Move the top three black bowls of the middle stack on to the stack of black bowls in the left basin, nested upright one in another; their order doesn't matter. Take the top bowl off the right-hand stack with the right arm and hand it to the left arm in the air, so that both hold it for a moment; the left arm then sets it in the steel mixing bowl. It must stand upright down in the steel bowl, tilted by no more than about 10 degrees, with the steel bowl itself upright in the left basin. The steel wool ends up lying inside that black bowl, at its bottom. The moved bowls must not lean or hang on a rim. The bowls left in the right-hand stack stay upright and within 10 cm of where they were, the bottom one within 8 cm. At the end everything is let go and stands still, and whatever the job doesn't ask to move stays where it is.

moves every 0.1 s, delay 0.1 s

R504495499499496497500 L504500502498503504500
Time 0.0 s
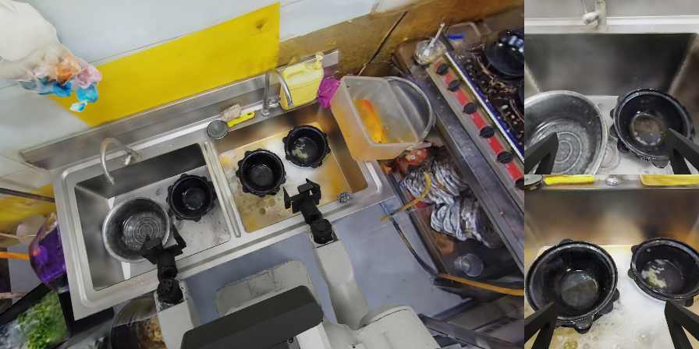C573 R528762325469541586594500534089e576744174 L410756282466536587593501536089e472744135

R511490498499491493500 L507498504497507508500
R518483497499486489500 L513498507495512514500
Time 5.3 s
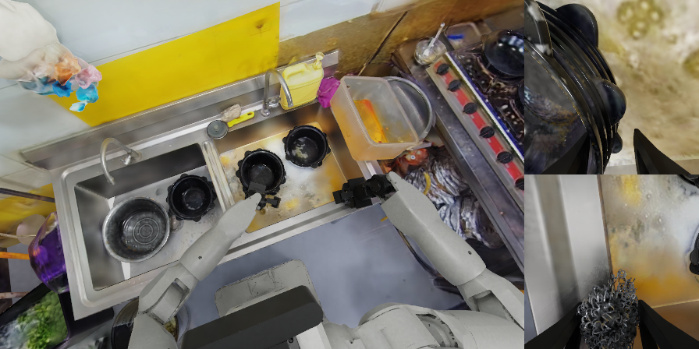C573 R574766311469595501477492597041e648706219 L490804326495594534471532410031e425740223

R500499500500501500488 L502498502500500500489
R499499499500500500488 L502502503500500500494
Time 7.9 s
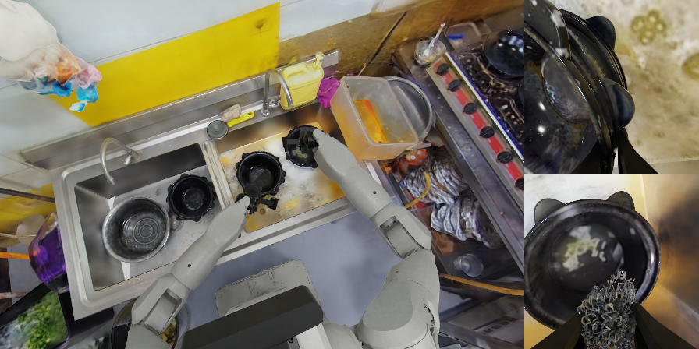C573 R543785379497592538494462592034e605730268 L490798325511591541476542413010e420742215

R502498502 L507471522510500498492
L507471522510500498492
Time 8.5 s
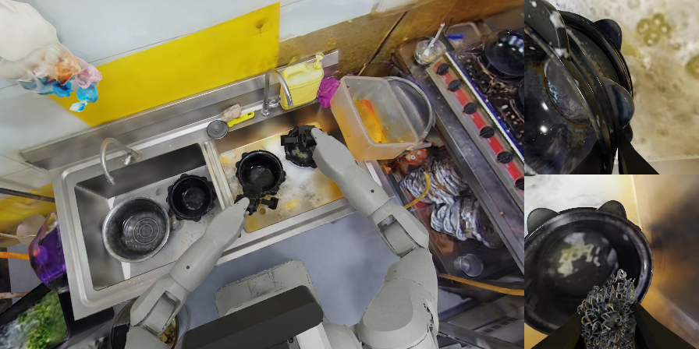C573 R542784380497592539494461592034e604730269 L491795326512589544477546414010e420742215

L502487511504500499491
L501495504
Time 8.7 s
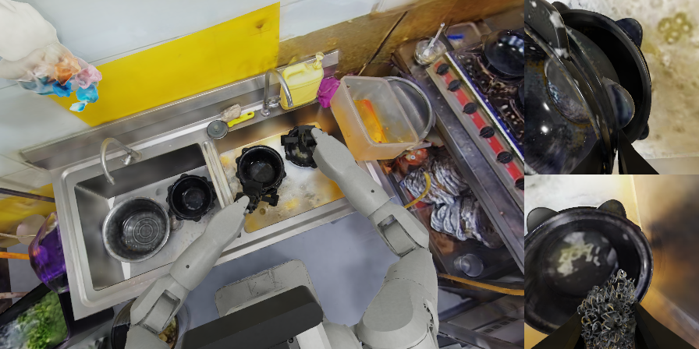C573 R542784380497592539494461592034e604730269 L491791329513587548478550416010e420741216

hold
L501503497
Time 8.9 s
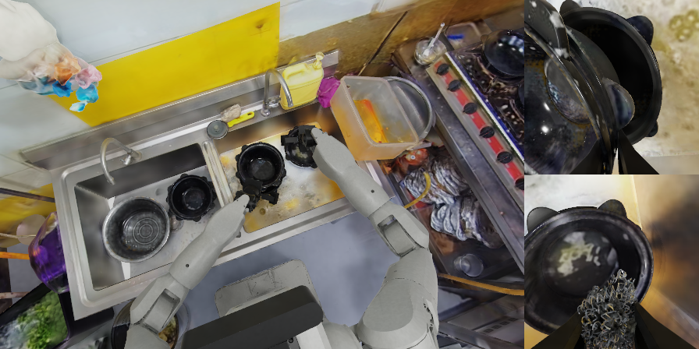C573 R542784380497592539494461592034e604730268 L491790331513586549478551417010e420741216

L500503498
L500502498
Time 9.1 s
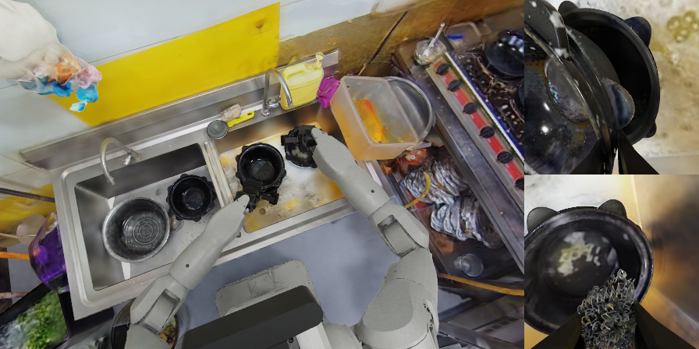C573 R542784380497592539494461592034e604730268 L491790330513586549477551417010e420741216

hold
hold
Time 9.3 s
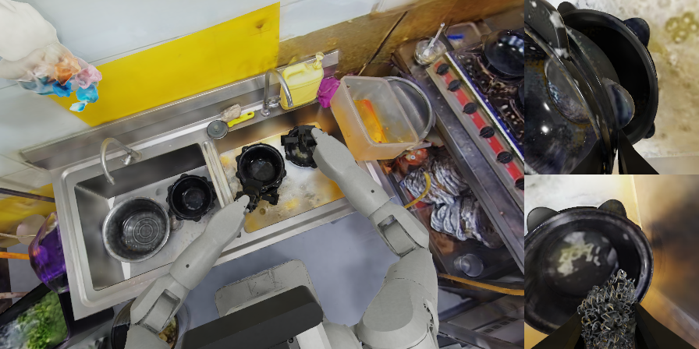C573 R542784380497592539494461592034e604730268 L491791330513586549477550417010e420741216

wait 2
R502510502 L499491500
R503519503 L500482500
R504532504 L499467501
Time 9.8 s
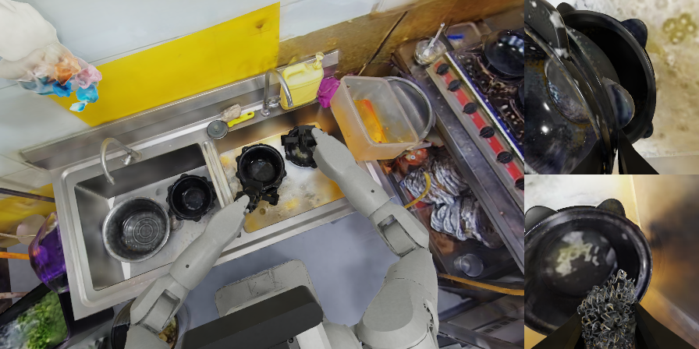C573 R543785381497592540494460592034e603730268 L492790329513587547477549416010e420741216

R502541503 L499454506502501500491
R501544503 L498443509503501500491
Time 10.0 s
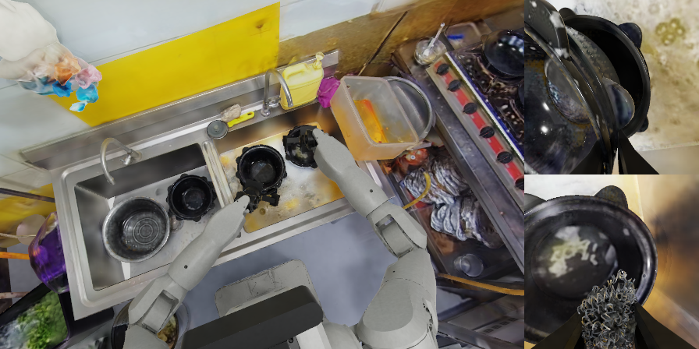C573 R545791383498592540494460591034e602731268 L492785327513588546477548415010e418740217

R500544502 L497437510504501500491
R499536501 L497437508503501500491
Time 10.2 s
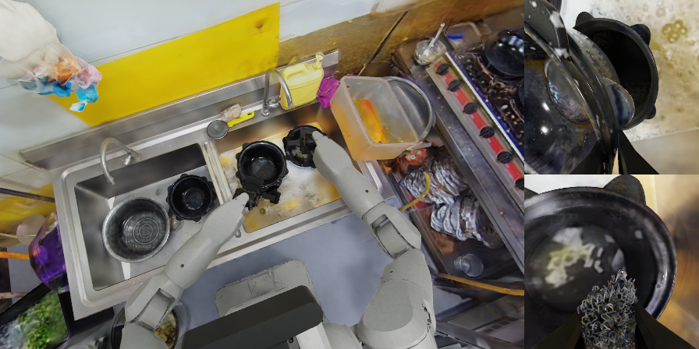C573 R546800383498592540494460592034e599733267 L492775328514588546476548416010e416738219

R498530499 L497440506
R497522500 L493443502
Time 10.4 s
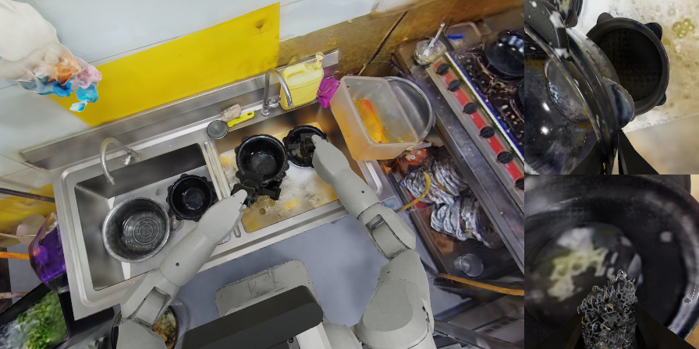C573 R547809382498592538494462592034e596735267 L492763329514587547475549417010e414736223

R496518501 L488444500501501500491
R496509501500500501514 L473451496
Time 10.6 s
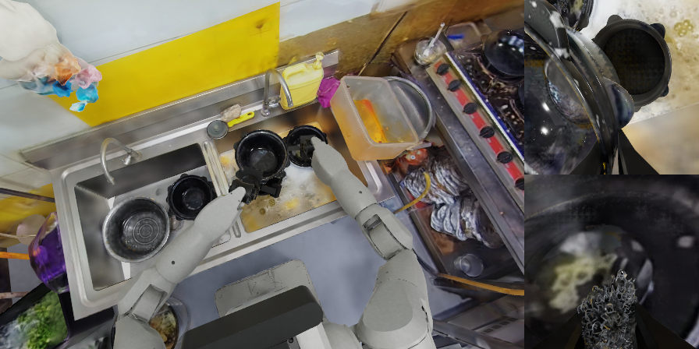C573 R547812382498592538494462592034e594735267 L492756329515587547475549416010e413734226

R496503501500500501508 L459457494502501500491
R497500500500500501515 L445474489502501501491
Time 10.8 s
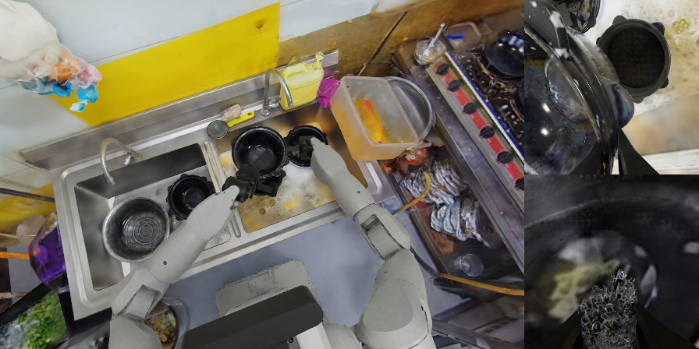C573 R547814383498592539494461592036e593736267 L490745328517587546474549417010e410731227

R497499500500500500508 L438490484
R497490496500500500506 L436502480499500502491
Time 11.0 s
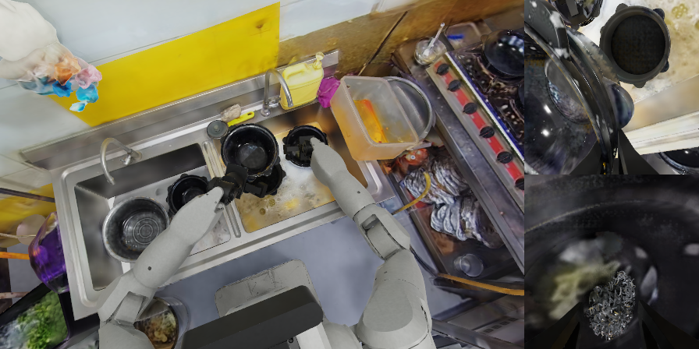C573 R547814383498592538494461592048e593736267 L478737325518586548473552419010e401727223

R498480492 L437507478499501501491
R500467484500498500500 L439506478499502501491
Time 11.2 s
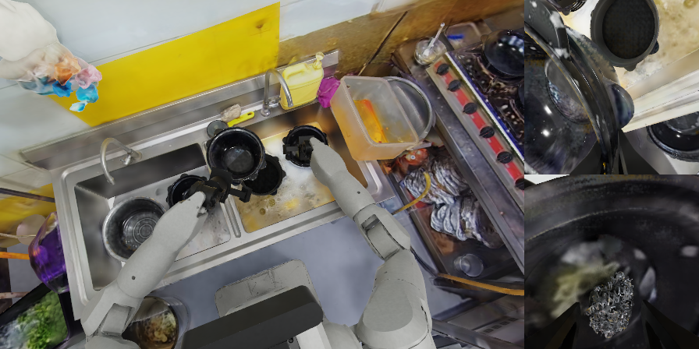C573 R545812382497592539494461592051e594736266 L466738321518586547472550418010e393725215

R507461479 L438502480
R517463468500494499500 L437500481501500501491
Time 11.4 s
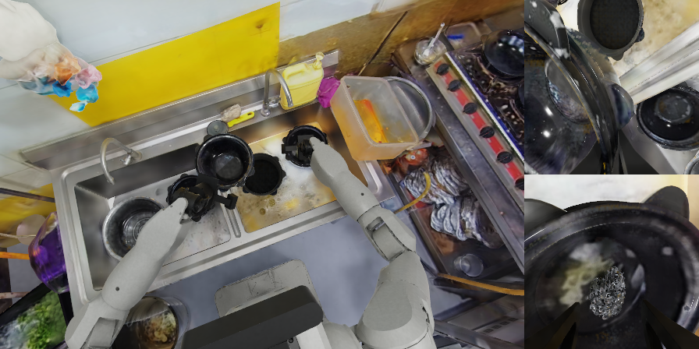C573 R544804379496592539493461592051e599735265 L456739316519587546470550419010e386723207

R520467461500490498500 L437500482501501500491
R525473455500488497493 L437502480
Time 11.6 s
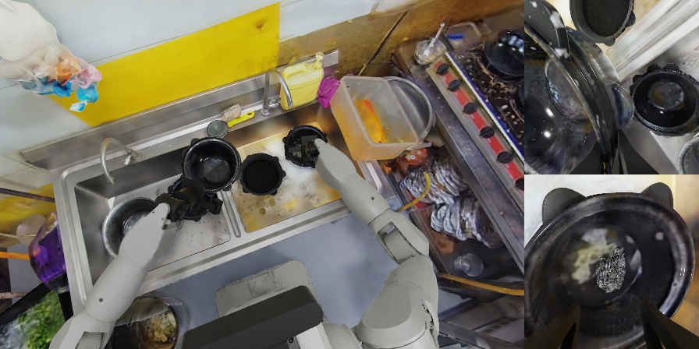C573 R547796373494592539489460591051e607732261 L445738313519586547469551420010e380719198

R525475454500488497493 L437504478499500501491
R521481461500490498494 L441512479499500501491
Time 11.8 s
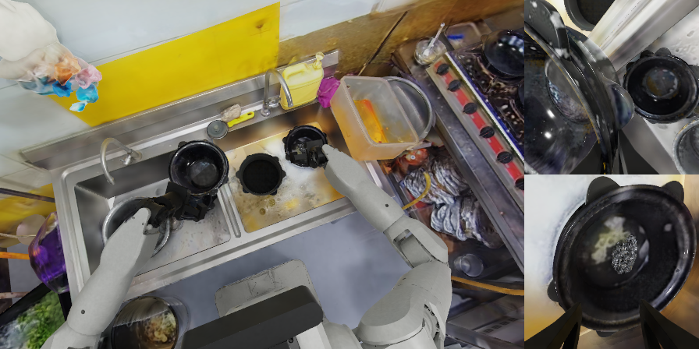C573 R551790365492592539482460590046e618727256 L434738310520586547468551420010e374714190

R516486468499492498500 L444519480500501500491
R508498483499496498500 L456533485
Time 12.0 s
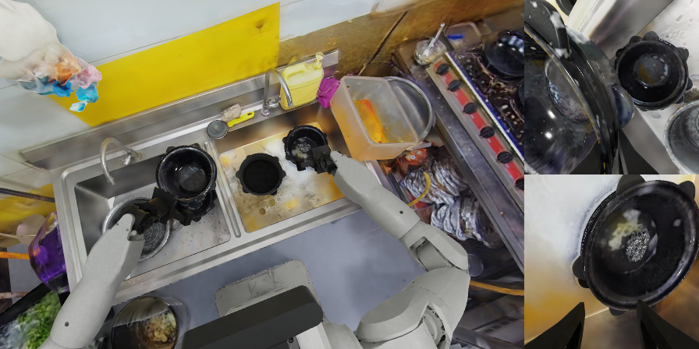C573 R555786358491592539475460588043e626723252 L424739306520586548466552421010e370709182

R502506496 L464544488499499500491e498496472
R497508504 L479551492e506508482
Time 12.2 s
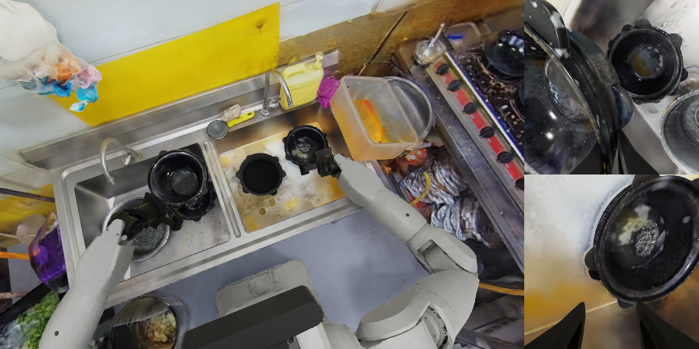C573 R557786355492592538473461588042e629721251 L416745304520585548465552422010e368706176

R496510505 L490552496500500498491
R497510505 L497549499501500497491
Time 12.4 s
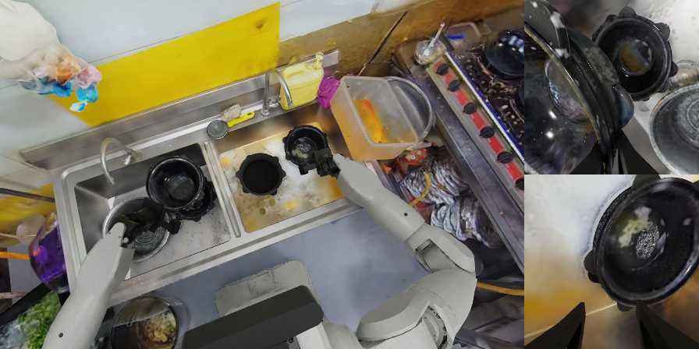C573 R557787356492592538473461588042e628722251 L413756302518586548464551422010e369708173

R496509505 L499546501501500497491
R497505503 L496543501
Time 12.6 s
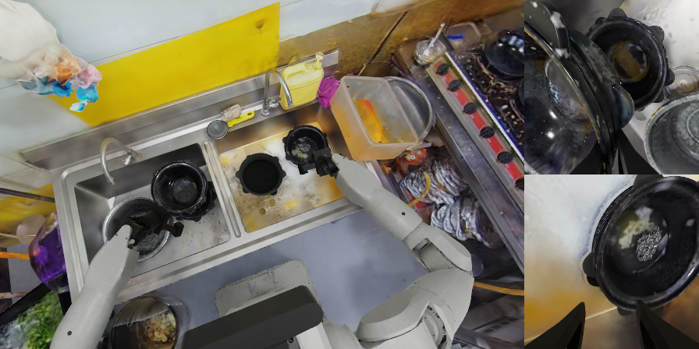C573 R557789357492592538473461588042e627723251 L413766302520585548463552423010e371711172

R498502502 L494541502501499498491
L494531502
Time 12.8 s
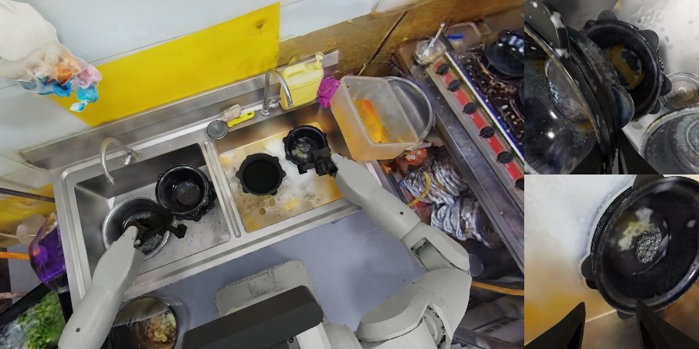C573 R556790358492592538473461588042e626723252 L414775301521585548463552423010e373714171

L495523502
L496509502
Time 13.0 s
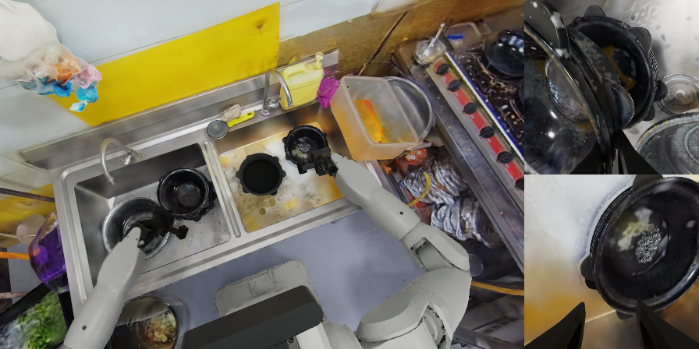C573 R556790358492592538473461588042e626723252 L413781301520585548463552423010e375716171

L497500503
L497496503
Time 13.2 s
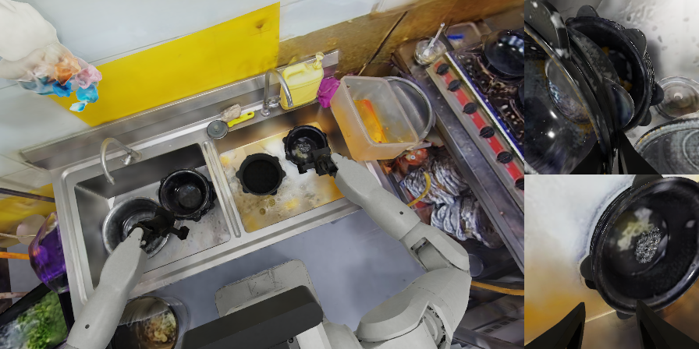C573 R556790358492592538473461588042e626723252 L413784301521585548463552423010e376716171

L496495503
L496496502
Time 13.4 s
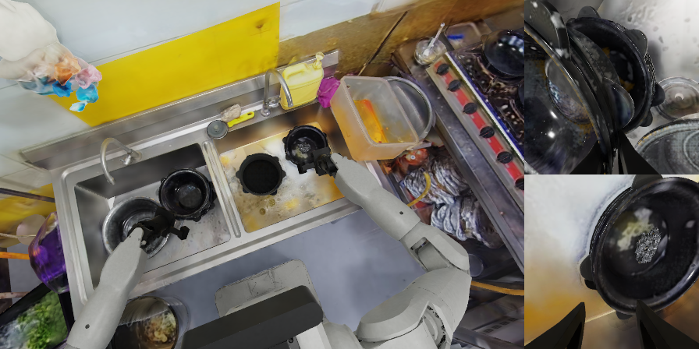C573 R556790358492592538473461588042e626723252 L413784301521585548463553423010e376716171

L496496502
L496498502
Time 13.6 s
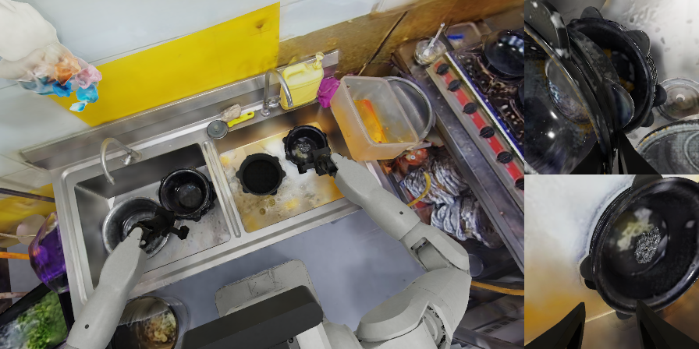C573 R556790358492592538473461588042e626723252 L413783302522585549464553424010e376716171

L497499500
hold
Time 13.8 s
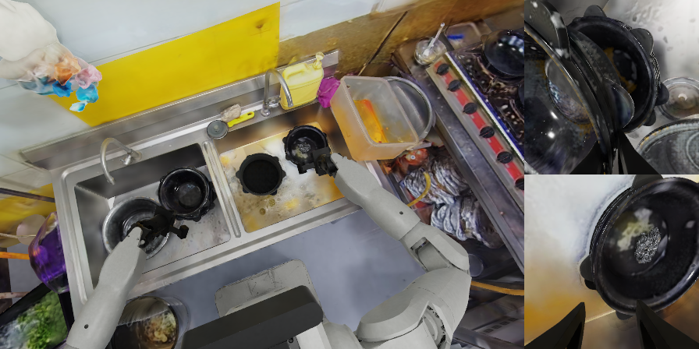C573 R556790358492592538473461588042e626723252 L413783302522584549464554424010e376716171

hold
hold
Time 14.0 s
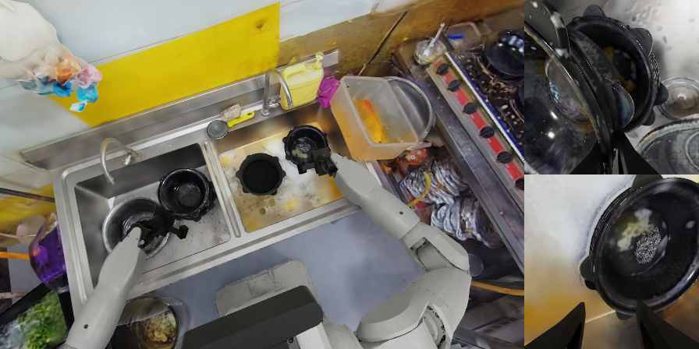C573 R556790358491592538473461588042e626723252 L413783302522584549465554423010e375716171

hold
hold
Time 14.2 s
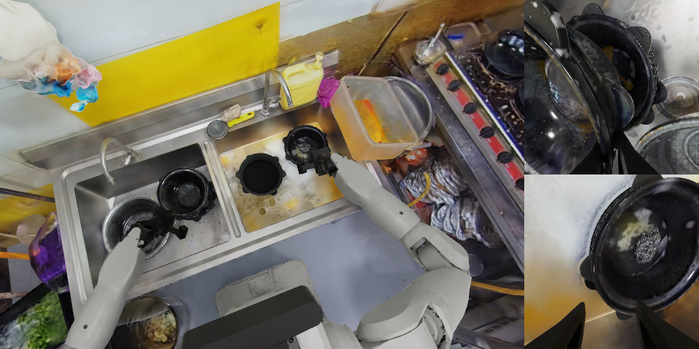C573 R556790358491592538473461588042e626723252 L412783302521584549465554423010e375716171

hold
hold
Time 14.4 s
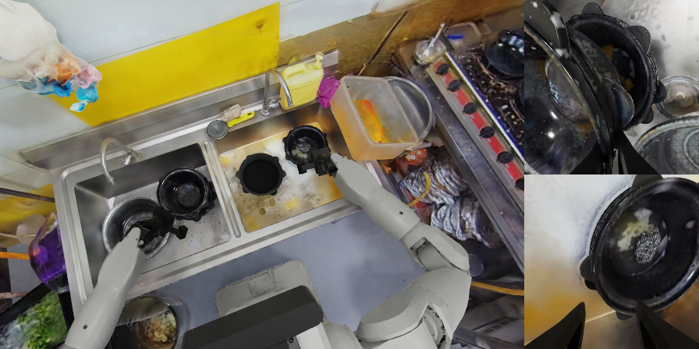C573 R556790358491592538473461588042e625723252 L412783302521584549465554423010e375716171

R499511500503500501500 L500510500
R499523500505500502500 L500519501
R498532500505500502500 L501528500
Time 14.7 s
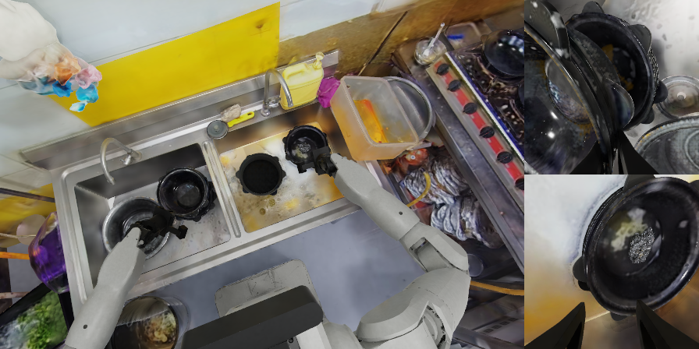C573 R555791360490590542473457586042e625724251 L411784302521584550465554424010e376716171

R498537498503500502500 L503534497
R498525500 L505532496
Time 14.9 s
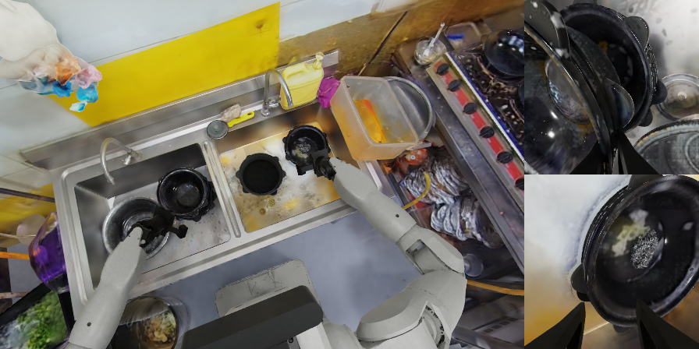C573 R555797360489588545473453584042e623727249 L410789303520584550465554424010e377718172

R498512501 L506528497
R500506502 L505524498
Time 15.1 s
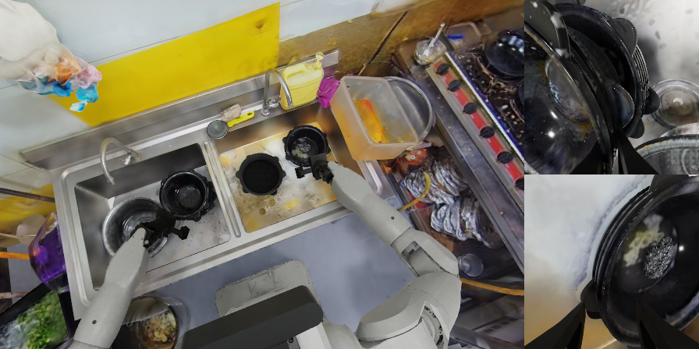C573 R555804359488589545474454585042e621729248 L411795302521584549465554423010e379720172

R500503506 L504521499
R500501505500500500479 L504513499500500500514
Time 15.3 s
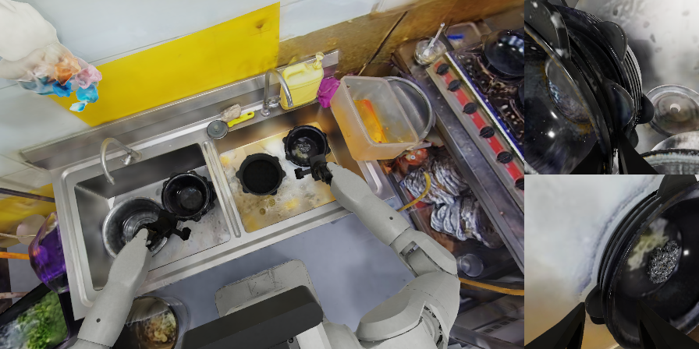C573 R554804359488588545474453584042e620729248 L411799302521584549465554423010e380721173

R501500503500500499479 L504507497500500500511
R500499501500500500477 L502506495499501500528
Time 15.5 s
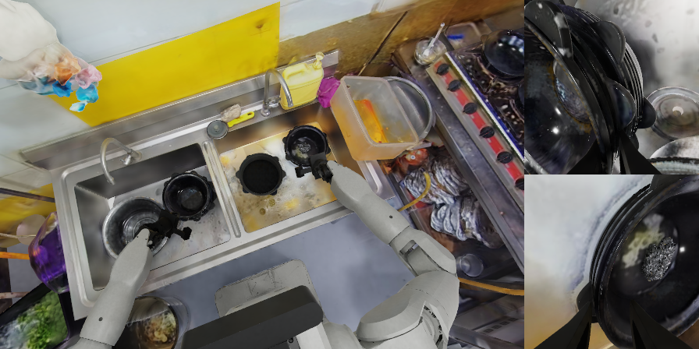C573 R555804361488588546474453584032e620729249 L411800303521584550465555424012e381722173

R500499501500500500489 L501514487495501501519
R499502503500501500495 L500507481491501503511
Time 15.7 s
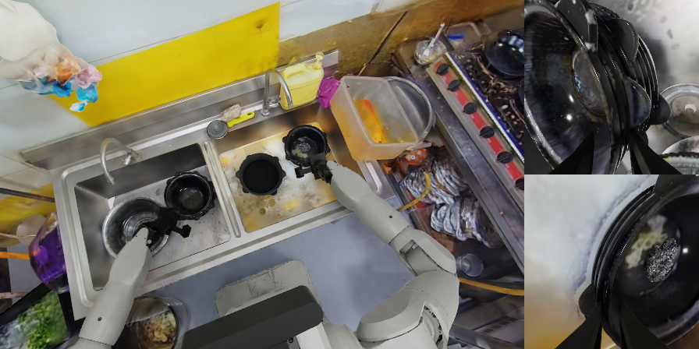C573 R555805360489589545473454585010e620729249 L411797305522581554466559427035e380722173

R499503506 L497499477486500505500
R499504508 L497486477484501506500
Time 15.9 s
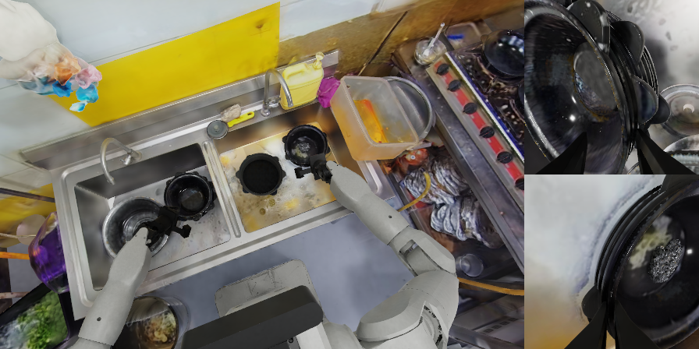C573 R554805360489589544473454585007e619730249 L412795305522582552466557425041e380721174

R500505508 L494481476482501508500
R501505504501500500493 L494475477483500507500
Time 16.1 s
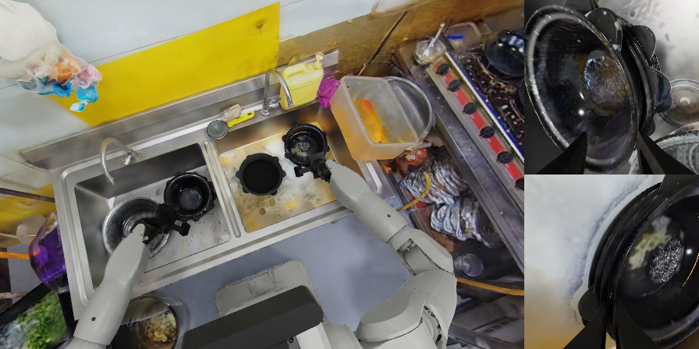C573 R554805361489589544474454585008e618730250 L412787305521586547464552422041e378719175

R501504501502500500492 L494472478483500507500
R502502501503500500500 L495472476484502506500
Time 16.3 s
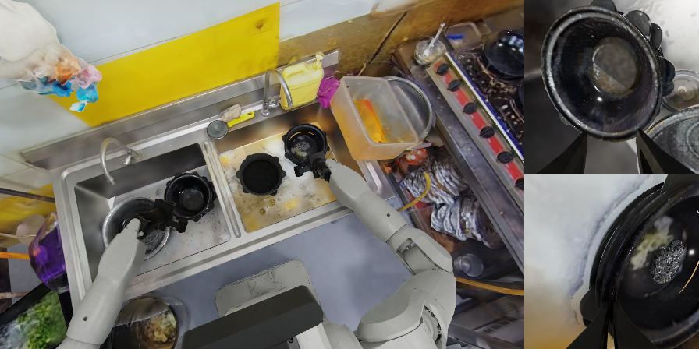C573 R554805361489589543474455585005e618730250 L412776305519588543463547420041e375716177

R502500501 L495472476485503506500
R501496502 L497471475487508506500e492489503
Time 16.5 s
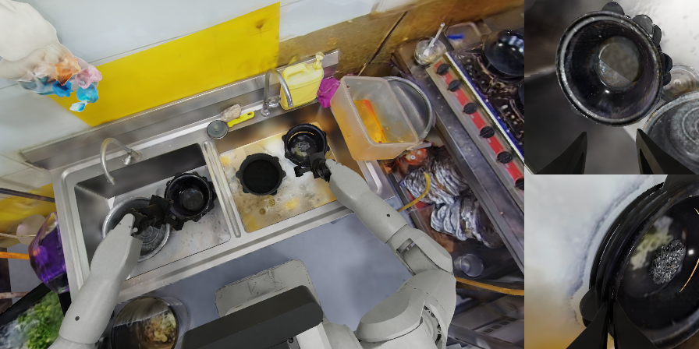C573 R554805361489589544473455585005e618730250 L412765305518590539462543418041e373713180

R501494502 L498470473489513505500e491487502
R501489502 L502476471491516504507
